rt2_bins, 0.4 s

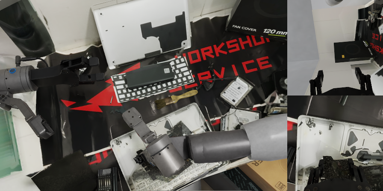R 234 45 52, 14 16 -98, 61 -79 -4, 52. L 372 160 367, 17 -99 0, 0 0 -100, 72. Camera 132 52 894, 33 1 -95, 2 -100 0

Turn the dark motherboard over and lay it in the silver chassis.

0 126 130 119 125 127 127 215 128 128 128 128 128 128 0
